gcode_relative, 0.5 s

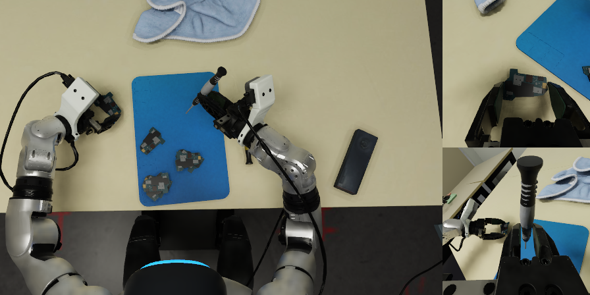R 379 -39 166, 68 67 -28, 51 -72 -48, 14. L 397 172 30, 53 -55 -64, -71 -70 1, 58. Camera 154 -1 855, 18 -9 -98, -2 -100 9

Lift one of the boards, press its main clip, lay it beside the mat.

T1 G91 G1 X0.0 Y0.0 Z0.0 A0.0 B0.0 C0.0 S0.0
T2 G91 G1 X1.4 Y2.9 Z-11.2 A0.0 B0.0 C0.0 S43.9
